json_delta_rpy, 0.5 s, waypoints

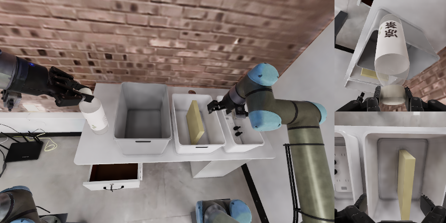R 406 -365 295, 25 0 -97, 1 100 0, 87. L 343 171 476, 33 -63 -70, 89 46 0, 40. Camera 0 -4 850, 58 -16 -80, -9 -99 13

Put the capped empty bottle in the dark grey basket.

{"right": {"position": {"x": 0.2, "y": -0.2, "z": -0.1}, "grip": 1.00}, "left": {"position": {"x": 104.5, "y": -90.4, "z": 1.4}, "rotation": {"roll": -2.6, "pitch": 0.4, "yaw": 16.8}, "grip": 0.00}}
